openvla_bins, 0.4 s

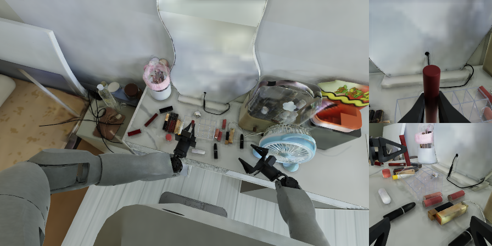R 293 140 854, -71 -62 33, 70 -65 29, 89. L 38 11 873, 39 -83 41, 92 36 -14, 15. Base. Head 15 66. Camera 931, 0 -40 -92

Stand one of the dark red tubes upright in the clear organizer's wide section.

128 128 128 128 128 128 253 133 131 143 103 120 131 26 128 128 128 128 128
